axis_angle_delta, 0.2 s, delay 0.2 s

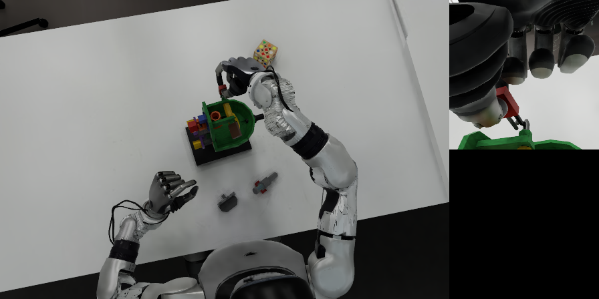R 420 -4 267, -9 49 -87, -99 -15 2, 8, tips -6 -87 129, -8 -108 129, 2 -77 89, 16 -82 84, 33 -86 75. L 222 91 216, 16 -99 1, 33 7 94, 23, tips -5 78 133, -7 114 132, 3 80 84, 18 83 80, 32 84 73. Camera 136 38 864, 24 -4 -97, -17 -99 0

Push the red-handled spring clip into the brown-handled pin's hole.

right position: 0.4 -0.6 0.6; rotation: 0.31 -0.67 -0.67 1.5; gripper: 0.0; thumb: 0.0 0.0 0.0; index: 0.0 0.0 0.0; ring: 0.0 0.0 0.0
left position: 0.0 0.0 0.0; rotation: 0.27 0.67 0.69 0.1; gripper: 2.7; thumb: 0.0 0.1 0.0; index: 0.0 -0.1 0.0; ring: 0.0 0.0 0.0
